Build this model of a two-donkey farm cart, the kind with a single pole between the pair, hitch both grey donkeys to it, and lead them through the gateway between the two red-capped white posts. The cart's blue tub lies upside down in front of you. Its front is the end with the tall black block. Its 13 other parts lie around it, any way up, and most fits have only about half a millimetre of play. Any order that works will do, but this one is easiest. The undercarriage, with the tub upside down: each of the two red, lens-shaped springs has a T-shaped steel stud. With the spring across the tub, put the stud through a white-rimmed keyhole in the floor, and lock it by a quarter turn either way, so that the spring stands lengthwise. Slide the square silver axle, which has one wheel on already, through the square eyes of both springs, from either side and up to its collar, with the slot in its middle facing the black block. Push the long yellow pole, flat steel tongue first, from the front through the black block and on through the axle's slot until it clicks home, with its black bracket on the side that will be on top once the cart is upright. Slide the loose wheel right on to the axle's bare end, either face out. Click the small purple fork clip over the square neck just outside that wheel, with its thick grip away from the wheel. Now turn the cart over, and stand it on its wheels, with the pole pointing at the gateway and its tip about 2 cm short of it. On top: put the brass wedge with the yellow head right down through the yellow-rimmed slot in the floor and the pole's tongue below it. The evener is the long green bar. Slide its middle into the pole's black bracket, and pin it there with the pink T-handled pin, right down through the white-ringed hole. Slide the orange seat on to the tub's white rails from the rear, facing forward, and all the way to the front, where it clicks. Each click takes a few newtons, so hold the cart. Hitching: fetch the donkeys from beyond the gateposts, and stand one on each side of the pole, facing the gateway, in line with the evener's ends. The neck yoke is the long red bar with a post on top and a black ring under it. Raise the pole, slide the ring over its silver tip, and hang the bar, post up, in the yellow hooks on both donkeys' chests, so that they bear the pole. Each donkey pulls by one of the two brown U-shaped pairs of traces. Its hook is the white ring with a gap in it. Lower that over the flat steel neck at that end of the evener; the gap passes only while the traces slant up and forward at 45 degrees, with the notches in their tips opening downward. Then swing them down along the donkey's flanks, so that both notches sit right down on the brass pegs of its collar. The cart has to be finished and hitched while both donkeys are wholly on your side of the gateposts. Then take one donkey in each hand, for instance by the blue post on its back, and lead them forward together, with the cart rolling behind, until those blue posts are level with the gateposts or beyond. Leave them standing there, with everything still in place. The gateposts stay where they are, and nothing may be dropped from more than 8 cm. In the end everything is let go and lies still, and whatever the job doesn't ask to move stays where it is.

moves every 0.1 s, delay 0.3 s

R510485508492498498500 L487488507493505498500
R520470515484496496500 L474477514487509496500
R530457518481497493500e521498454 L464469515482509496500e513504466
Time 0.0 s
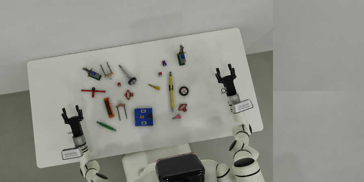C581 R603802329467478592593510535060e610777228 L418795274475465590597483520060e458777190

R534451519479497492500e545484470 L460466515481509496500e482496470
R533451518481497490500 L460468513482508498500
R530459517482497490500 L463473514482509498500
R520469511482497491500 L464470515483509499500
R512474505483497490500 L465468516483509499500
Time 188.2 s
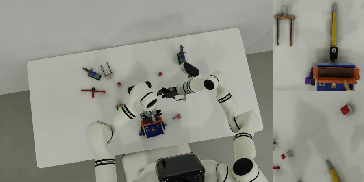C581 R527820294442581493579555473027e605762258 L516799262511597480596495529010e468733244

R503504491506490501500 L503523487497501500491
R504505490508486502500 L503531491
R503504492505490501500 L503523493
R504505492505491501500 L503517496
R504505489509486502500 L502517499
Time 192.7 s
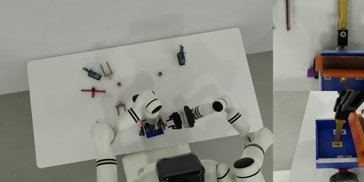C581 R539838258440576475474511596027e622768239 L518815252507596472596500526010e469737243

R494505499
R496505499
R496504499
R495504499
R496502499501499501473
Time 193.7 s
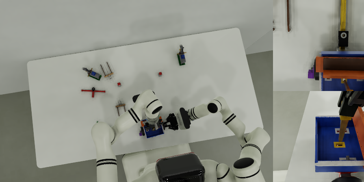C581 R535842257440576475473510596014e619770239 L518816252507596473596500526010e469737243

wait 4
L500502500
L500505499
L500506499
L500506499
L500509499
L500512498
L500514498
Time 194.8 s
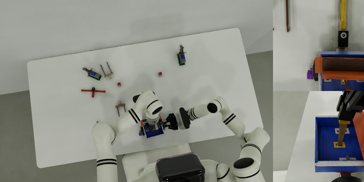C581 R535842257440576475473510596014e619770239 L518817252507596473597501526010e469738243

L500515498
L500509498
L500507498
L500508499
L500509498
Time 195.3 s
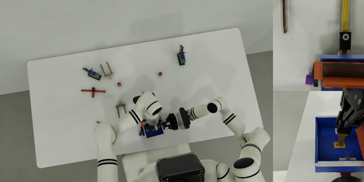C581 R535842257440576475473510596014e619770239 L518823252507596473597501526010e470740242

L500508498
L500507499e498498501
L500507499e498497501
L501505500
L500506500
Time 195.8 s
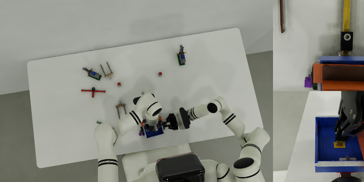C581 R535842257440576475473510596014e619770239 L518827251507596473597501526010e470742241

L500504499
L500502500
hold
hold
R500500500500500500514 L500501500500499499514
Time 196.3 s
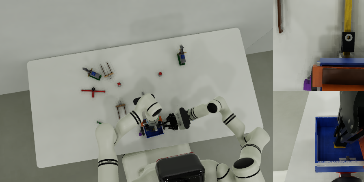C581 R535842257440576475473510596014e619770239 L518829251507596473597501526010e470742242

R500500500500500500513 L500501500500499499514
R500500500500500500512 L500501500500499500511
hold
hold
hold
hold
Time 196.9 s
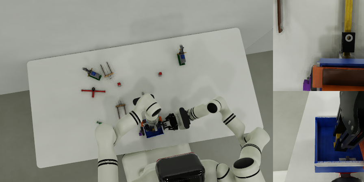C581 R535842257440576475473510596026e619770239 L518830251507596473596500527022e470742242

R507492502 L500489499
R513485505 L500479500
R515483506 L500476502
R514484505 L500478502
R501478505500501497500 L486484498
R488473507500503494500 L472489494501498500500
R480468509502502494500 L463492493500496501500
